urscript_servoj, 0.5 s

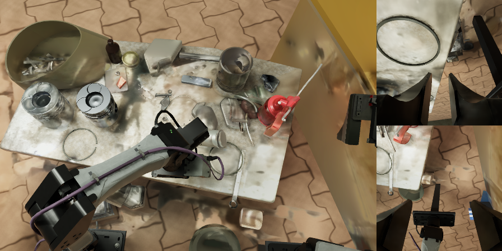R joints -10 86 109 -88 -6 -9, 274 -344 305, 44 3 -90, 2 -100 -3, 87. L joints -46 103 74 -63 0 44, 218 119 73, -2 3 -100, -100 0 2, 24. Camera 45 36 888, 36 1 -93, 7 -100 2
servoj([-0.1785, 1.4981, 1.9029, -1.5323, -0.1107, -0.1627]) # right
rq_move(0) # right
servoj([-0.8043, 1.7891, 1.2848, -1.0967, -0.0016, 0.7646]) # left
rq_move(185) # left

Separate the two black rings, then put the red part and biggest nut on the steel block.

servoj([-0.8043, 1.7579, 1.3050, -1.1254, -0.0016, 0.7646]) # left
